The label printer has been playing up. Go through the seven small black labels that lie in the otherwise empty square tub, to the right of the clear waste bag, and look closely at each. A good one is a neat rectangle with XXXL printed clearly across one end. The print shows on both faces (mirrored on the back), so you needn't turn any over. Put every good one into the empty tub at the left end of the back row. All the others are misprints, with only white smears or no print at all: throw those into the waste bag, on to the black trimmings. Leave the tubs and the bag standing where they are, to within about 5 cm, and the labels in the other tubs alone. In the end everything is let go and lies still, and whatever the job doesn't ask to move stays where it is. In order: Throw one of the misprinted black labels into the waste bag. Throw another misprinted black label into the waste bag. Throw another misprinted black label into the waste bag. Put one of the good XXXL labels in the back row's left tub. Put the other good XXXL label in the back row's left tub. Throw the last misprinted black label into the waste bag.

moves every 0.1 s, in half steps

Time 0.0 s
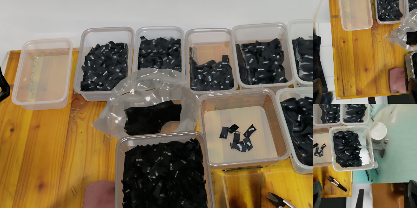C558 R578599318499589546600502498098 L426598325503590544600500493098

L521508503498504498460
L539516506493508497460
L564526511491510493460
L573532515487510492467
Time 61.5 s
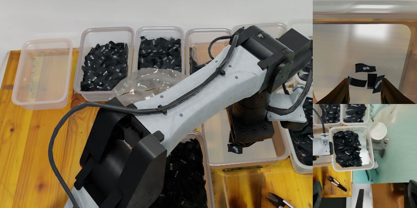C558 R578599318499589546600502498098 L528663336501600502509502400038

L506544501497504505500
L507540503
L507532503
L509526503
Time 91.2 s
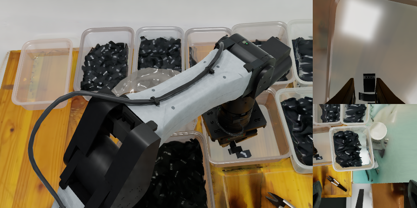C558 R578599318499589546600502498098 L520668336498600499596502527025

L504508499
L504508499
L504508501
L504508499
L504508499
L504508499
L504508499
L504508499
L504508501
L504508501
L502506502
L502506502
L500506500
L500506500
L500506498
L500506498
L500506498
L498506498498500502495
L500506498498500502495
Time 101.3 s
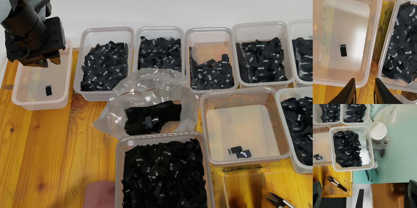C558 R578599318499589546600502498098 L435641370500598520598496520023

L582458451503494493516
L584462451501492494516
L580458452503494493509
L584452453503494493500
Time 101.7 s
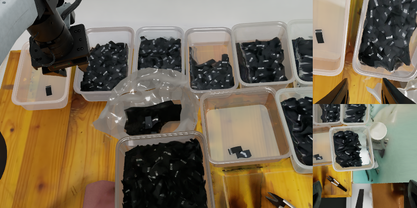C558 R578599318499589546600502498098 L445643366501599516598495520038

L585452449503494493500
L576454450503492493500
L581458444501494494500
L580458442501492494500
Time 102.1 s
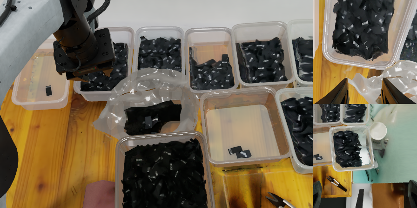C558 R578599318499589546600502498098 L457643362503599515598494520039

L573458445501492494500
L576458442501494494500
L578458442501494494500
L570460443501492494500
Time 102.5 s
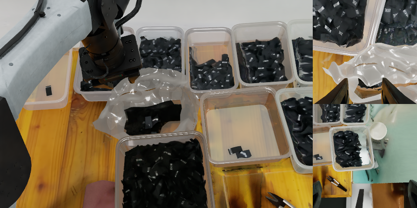C558 R578599318499589546600502498098 L471643357505599514598493519039

L574460440499492494500
L574462438499492494500
L566462444499492494500
L572464443499494494500
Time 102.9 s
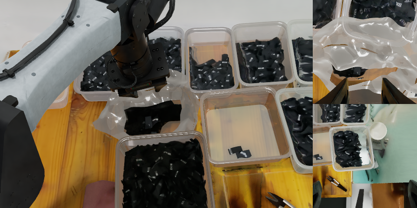C558 R578599318499589546600502498098 L482643351506599513598491519039

L575466444499494494500
L569466449499494494500
L576468450499494492500
L577476450499492492500
